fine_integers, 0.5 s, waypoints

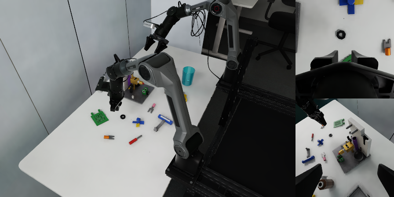R 416 -161 215, 20 71 -67, 85 -47 -24, 100. L 399 192 100, 12 -4 -99, -38 92 -9, 27. Camera -106 758 851, 37 -63 -69, -86 -51 0
41589,-16110,21507,-21578,-11297,-7401,9980,39903,19201,9984,-5928,29694,-1036,2685

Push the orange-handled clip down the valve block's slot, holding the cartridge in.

41573,-16106,21525,-21580,-11308,-7390,9980,38267,31802,5966,-9620,30344,-46,2613
